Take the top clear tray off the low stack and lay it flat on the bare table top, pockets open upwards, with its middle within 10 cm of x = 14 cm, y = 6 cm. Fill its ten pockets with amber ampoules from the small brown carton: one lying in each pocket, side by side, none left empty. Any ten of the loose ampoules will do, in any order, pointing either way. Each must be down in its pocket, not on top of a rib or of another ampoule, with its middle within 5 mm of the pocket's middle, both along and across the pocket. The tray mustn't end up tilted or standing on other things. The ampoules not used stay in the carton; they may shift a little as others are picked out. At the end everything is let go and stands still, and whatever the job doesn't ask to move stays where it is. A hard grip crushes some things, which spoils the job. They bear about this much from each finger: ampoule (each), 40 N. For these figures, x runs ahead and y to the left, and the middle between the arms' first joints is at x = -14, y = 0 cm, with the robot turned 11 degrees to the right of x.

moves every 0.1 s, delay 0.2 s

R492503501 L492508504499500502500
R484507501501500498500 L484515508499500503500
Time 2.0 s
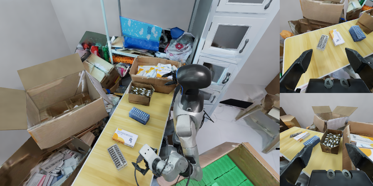C548 R534680438404526488490507599083e591687406 L492681309437556554566501576082e552681290

R474512502502499495500 L473527514495502505500
R468515502503498491500e495495520 L466534517492503506500
R462517503505496486500e492491531 L457544523488506500500
R459519501504494483500 L452550526484508494500
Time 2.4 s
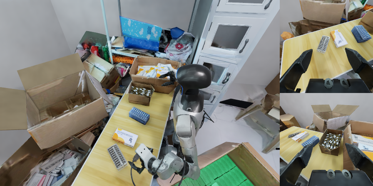C548 R528682439405529488490506599083e589688409 L485688313436555553566504575082e549684292

R460521502505494480500 L453552526481509484500
R463523503506495476500 L458554524480509477500
R468522503507495476500 L466549518480509472500
R472520503506496476500 L474547512481509470500
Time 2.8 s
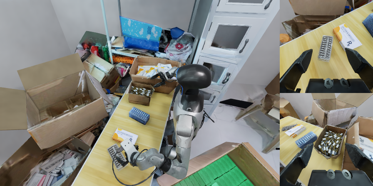C548 R514688439414548484482502598083e583684422 L468703322446568549574511566082e534684294

R479517504504498481500 L482538506485506477500
R484514505503499486500 L486530502489503485500
R492509504502500493500 L493517499494501493500
R496502504502501497500 L495504500497501499500
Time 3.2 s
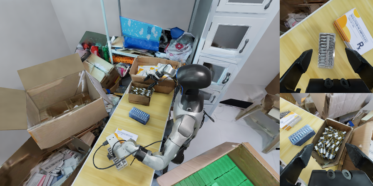C548 R503694439430569482476501597083e572676433 L458716328474589538582499558082e512676301

R498498504 L496497500
R498495505 L495493502
R498494505502501502500 L495493502
R497493505502501502500 L495493502
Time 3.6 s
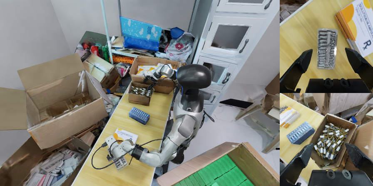C548 R503697439434573482476503597083e569675434 L458721328479592534582497558082e509675303

R497494504 L495494501
R498496503 L495495501
R500498502 L496496501
L498497500
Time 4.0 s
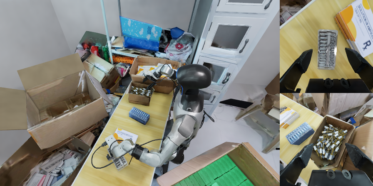C548 R502696440433573483476501597083e569675434 L457720328478591534582498557082e509675303

hold
hold
hold
hold
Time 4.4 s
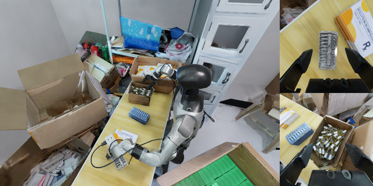C548 R502695440433572483477501597083e569675434 L457719328477591534582499557082e509675304

L499507500500501499500
L498514501500502499500
L498519501
L500520501500503500500
L501518501
L502517500
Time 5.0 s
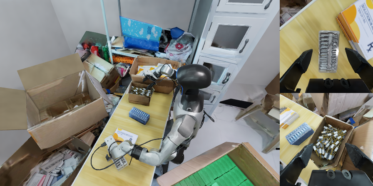C548 R502695440433572483477501597083e569675434 L456723328478591535583498556082e509676305

L502513501
L502511500
L502508500
L502505501
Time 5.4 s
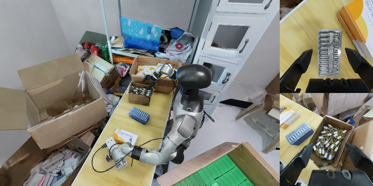C548 R502695440433572484477500597083e569675434 L456727328478591536584499555082e509678306

L502504501
L502503502
L502503502
L502503502
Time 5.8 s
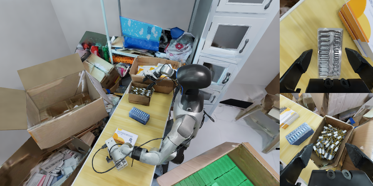C548 R502695440433572484477500597083e569675434 L456728328478591536584499555082e509678306

L502503501
L502502500
hold
hold
hold
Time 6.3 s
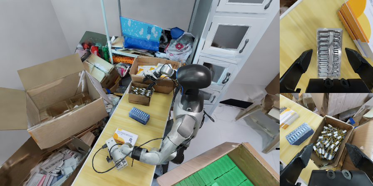C548 R502695440433572484477500597083e569675434 L456729328479591536584499554082e509678306

hold
L500500501500500500476
L500500500500500500476
L500500500500500500486
L500500500500500500494
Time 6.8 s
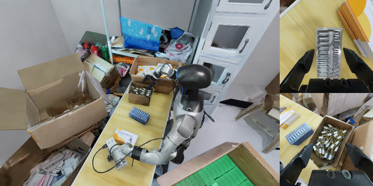C548 R502695440433572484477500597083e569675434 L456729328479591536584499554068e509678306

L500500500500500500494
L500500500500500500494
L500493499500500500504
L500486499
L501473497500502500500
L501463496500504500500
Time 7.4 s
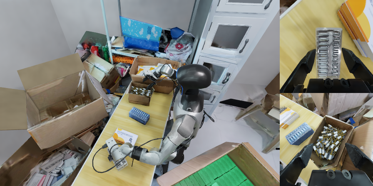C548 R502695440433572484477500597083e569675434 L456728328479591535584499554065e509678306

L513454500501512500500
L526452504501520500500
L549468513502527499500
L563484521503529500500
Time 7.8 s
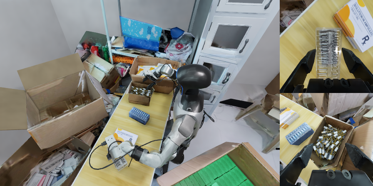C548 R502695440433572484477500597083e569675434 L459715326482592536589499546065e510673301

L569493531503530500500
L565490535503530503500e522494483
L559491541503529503500e509494492
L557495544502528501500
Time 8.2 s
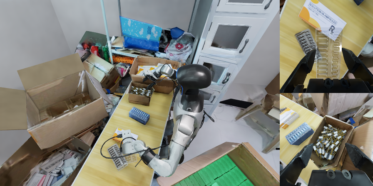C548 R502695440433572484477500597083e569675434 L481711332498592540599496513065e518670292

L551499547502526499500
L547503545500525499500
L539515537499522499500
L532525530497519499500
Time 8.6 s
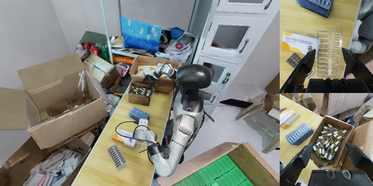C548 R502695440433572484477500597083e569675434 L499708348510590542598500478065e517670293

L520536516497516498500
L508540507498513499500
L501540500499508500500
L500535501500505500500
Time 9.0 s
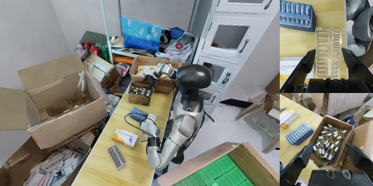C548 R502695440433572484477500597083e569675434 L509716358520590538590498456065e512675300

L499528501
L499524501
L499518500
L500514500
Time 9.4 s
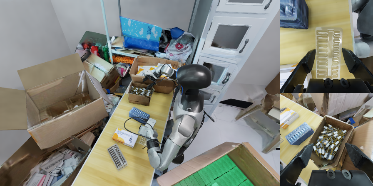C548 R502695440433572484477500597083e569675434 L509727358522591536587498451065e514678301

L500508500
L501504501
L501502500
hold
